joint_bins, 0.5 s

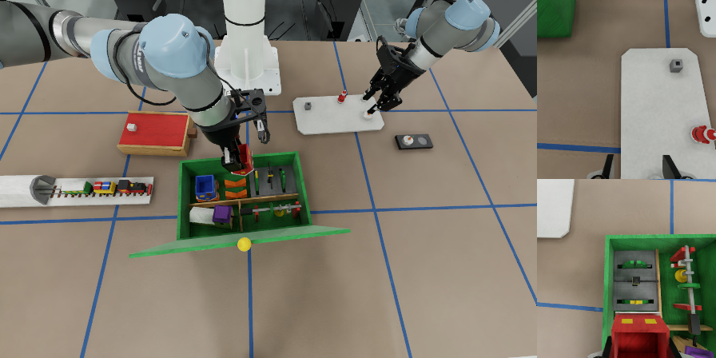R joints 40 -41 90 -90 122 -28, 508 -25 196, -1 22 -98, 100 5 1, 57. L joints -33 -74 -118 -140 -118 13, 281 395 122, 1 -33 -94, -100 -4 1, 54. Camera 804 7 707, -41 7 -91, 6 100 5

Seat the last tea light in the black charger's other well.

124 133 117 117 117 121 49 135 131 122 149 137 131 157
